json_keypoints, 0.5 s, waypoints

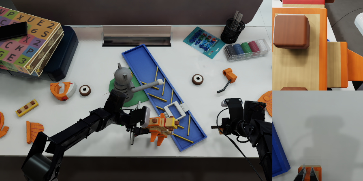R 300 -324 92, 43 11 -90, 8 -99 -9, 5. L 290 -44 96, -14 -90 -41, -99 16 -1, 31. Camera 5 1 938, 47 2 -88, 0 -100 -2
{"right": {"points": [249.3, -337.9, 199.4, 299.4, -311.8, 92.7, 301.5, -337.0, 90.6]}, "left": {"points": [306.2, 64.1, 145.7, 264.5, -39.8, 95.6, 315.2, -47.8, 96.3]}}

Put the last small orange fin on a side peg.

{"right": {"points": [276.2, -287.0, 225.5, 306.9, -241.3, 118.4, 310.1, -260.3, 113.1]}, "left": {"points": [309.6, 74.3, 147.0, 281.7, -30.6, 94.9, 300.4, -36.0, 99.7]}}
